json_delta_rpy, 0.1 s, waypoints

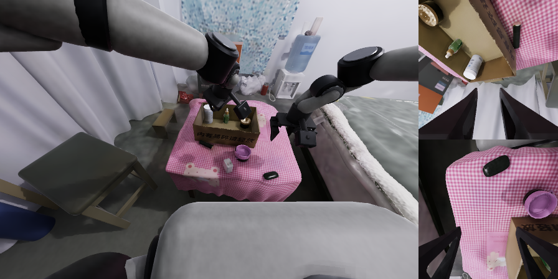R 385 -211 132, 1 -1 -100, 18 98 -1, 79. L 479 36 213, 47 15 -87, -68 69 -25, 32. Base. Camera 65 59 461, 70 1 -72, 0 -100 -1

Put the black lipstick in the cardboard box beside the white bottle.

{"right": {"position": {"x": 0.2, "y": -0.1, "z": -0.2}, "rotation": {"roll": 0.2, "pitch": 0.3, "yaw": 0.3}, "grip": 0.90}, "left": {"position": {"x": -23.9, "y": 11.5, "z": 1.7}, "rotation": {"roll": -2.1, "pitch": 0.5, "yaw": 8.2}, "grip": 0.35}, "base": {"forward": 0.0, "left": 0.0, "turn_left": 0.1}}
